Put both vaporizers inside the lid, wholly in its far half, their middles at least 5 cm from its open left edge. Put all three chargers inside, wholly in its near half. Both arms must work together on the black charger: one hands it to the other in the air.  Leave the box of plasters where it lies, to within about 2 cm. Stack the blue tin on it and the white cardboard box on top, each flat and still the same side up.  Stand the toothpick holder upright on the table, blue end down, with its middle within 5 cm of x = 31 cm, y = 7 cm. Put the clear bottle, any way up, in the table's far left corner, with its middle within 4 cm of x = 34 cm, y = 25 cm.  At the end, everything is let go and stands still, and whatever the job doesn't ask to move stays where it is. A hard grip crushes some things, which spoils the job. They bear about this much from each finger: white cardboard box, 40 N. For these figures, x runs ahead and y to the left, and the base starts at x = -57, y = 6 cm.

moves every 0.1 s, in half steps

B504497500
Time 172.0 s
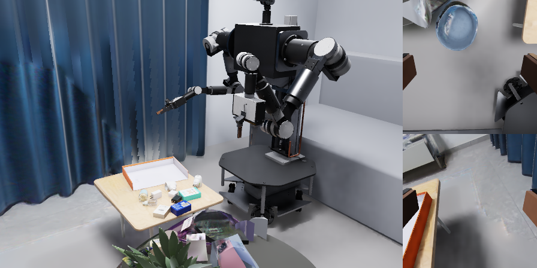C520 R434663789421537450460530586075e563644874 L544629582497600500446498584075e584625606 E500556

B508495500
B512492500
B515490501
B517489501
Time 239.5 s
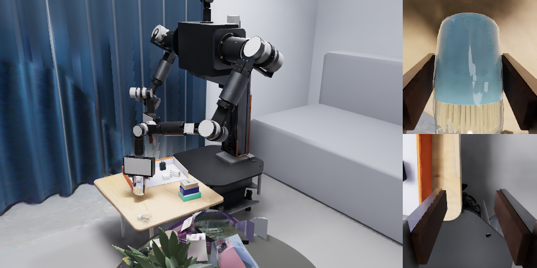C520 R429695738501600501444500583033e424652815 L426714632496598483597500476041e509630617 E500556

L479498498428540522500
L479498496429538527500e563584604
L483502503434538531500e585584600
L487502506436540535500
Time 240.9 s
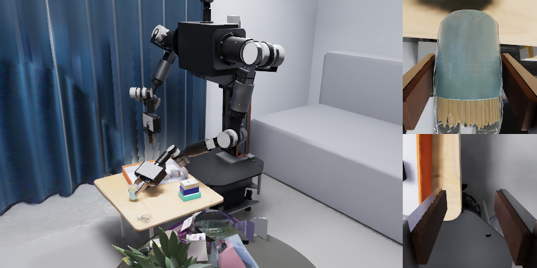C520 R429695738501600501444500583033e424652815 L418715630443547433576500435041e530650642 E500556

L497516498
L498508499e520510528
L500502500500502500514e528512533
L504504501501500498513
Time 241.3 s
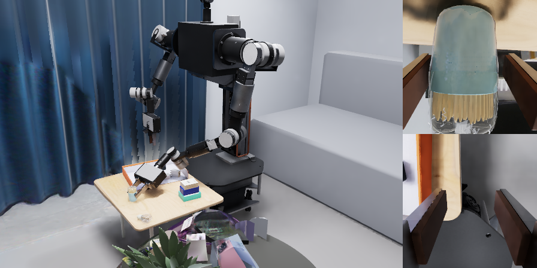C520 R429695738501600501444500583033e424652815 L417717630442547433576500434051e532651646 E500556

L501500498500500500505
Le507502507
Le507502507
hold
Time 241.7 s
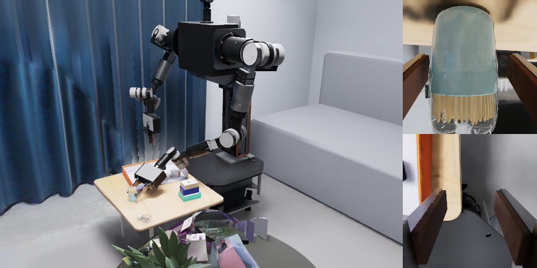C520 R429695738501600501444500583033e424652815 L417717630442547433575500434054e532651647 E500556

hold
hold
L500480500
L500462500
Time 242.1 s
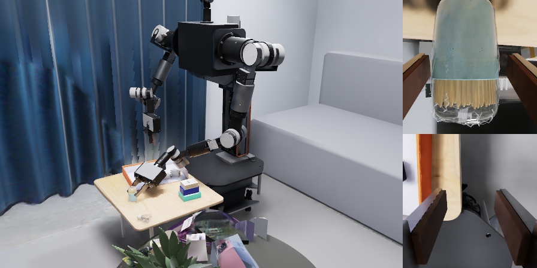C520 R429695738501600501444500583033e424652815 L417714630442547433575500434054e534652647 E500556

L504436505
L509414508e543514526
L531440533e556518549
L553474557
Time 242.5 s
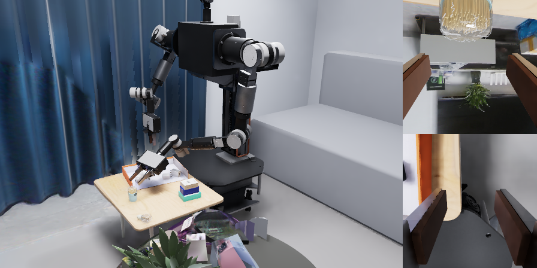C520 R429695738501600501444500583033e424652815 L422701635442546433575500434054e542654652 E500556

L547492553
L534498539
L517500518e522502529
L503500502e513500521
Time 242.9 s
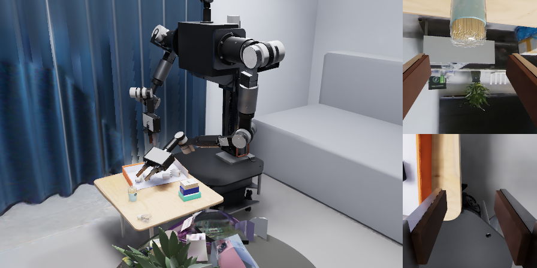C520 R429695738501600501444500583033e424652815 L427700641442547433575500434054e548656658 E500556

hold
hold
hold
hold
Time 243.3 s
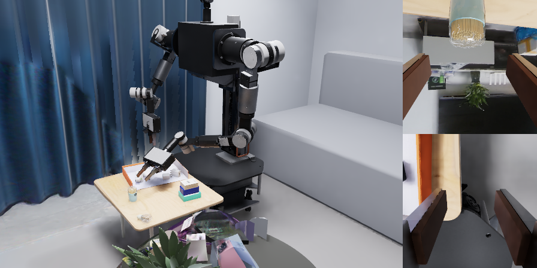C520 R429695738501600501444500583033e424652815 L428700641442547433575500434054e548656658 E500556

hold
hold
hold
hold
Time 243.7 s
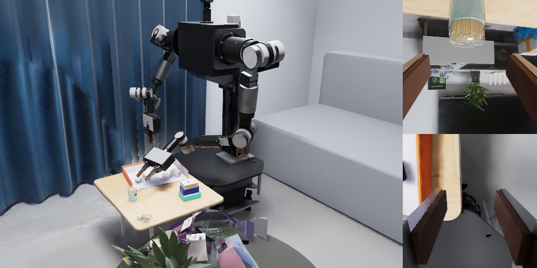C520 R429695738501600501444500583033e424652815 L428700641442547433575500434054e548656658 E500556

hold
hold
hold
hold
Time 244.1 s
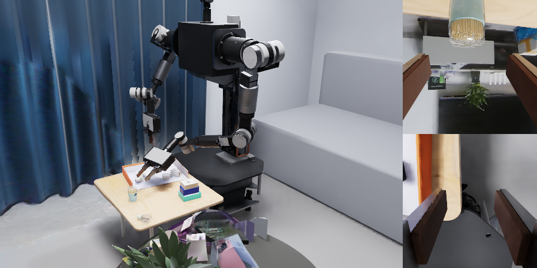C520 R429695738501600501444500583033e424652815 L428700641442547433575500434054e548656658 E500556

done
